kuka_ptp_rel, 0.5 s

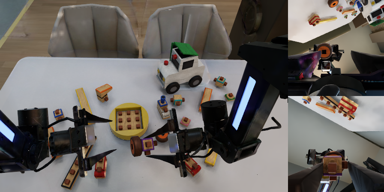R joints 13 127 31 59 -68 -66, 265 -16 184, 6 97 -22, -89 -4 -44, 42. L joints -4 115 29 38 68 74, 295 84 207, 21 -94 -28, 90 8 44, 71. Camera 5 27 702, 64 -7 -76, -11 -99 0

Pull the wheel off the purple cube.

R: GRIP(0.0)
L: PTP_REL {A1 -0.48, A2 5.72, A3 -3.59, A4 12.79, A5 3.92, A6 16.67}
L: GRIP(71.8)
